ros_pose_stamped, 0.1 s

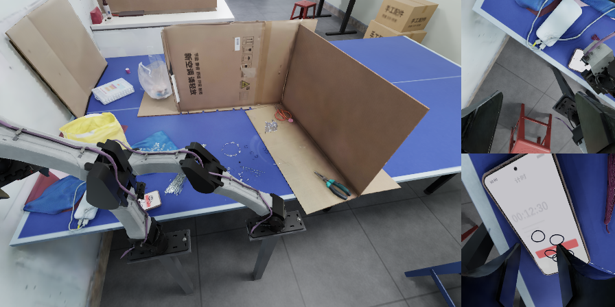R 169 290 39, 6 29 -96, 98 -21 0, 43. L 97 476 330, 45 31 -84, 57 -82 1, 87. Camera -306 14 793, 66 -12 -75, -18 -98 0
right_pose: {position: {x: 0.1687, y: 0.2902, z: 0.0391}, orientation: {x: -0.768, y: -0.623, z: -0.113, w: 0.095}}
right_gripper: {position: 0.0427}
left_pose: {position: {x: 0.0973, y: 0.4758, z: 0.3301}, orientation: {x: -0.915, y: -0.287, z: -0.273, w: 0.082}}
left_gripper: {position: 0.0870}

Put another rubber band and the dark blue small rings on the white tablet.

right_pose: {position: {x: 0.1703, y: 0.2949, z: 0.0726}, orientation: {x: -0.765, y: -0.618, z: -0.143, w: 0.111}}
right_gripper: {position: 0.0697}
left_pose: {position: {x: 0.0974, y: 0.4758, z: 0.3301}, orientation: {x: -0.915, y: -0.287, z: -0.273, w: 0.082}}
